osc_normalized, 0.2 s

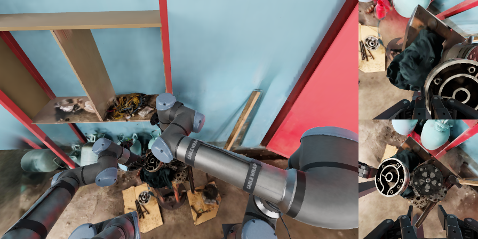R 392 8 272, 7 1 -100, 67 -75 4, 48. L 348 166 121, 14 -43 -89, 37 -81 45, 8. Camera -63 -44 917, 70 0 -71, -2 -100 -2

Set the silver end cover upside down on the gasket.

[0.053, 0.078, 0.032, 0.243, 0.175, -0.241, -0.10, 0.091, -0.127, 0.051, -0.367, -0.160, -0.048, 1.00]
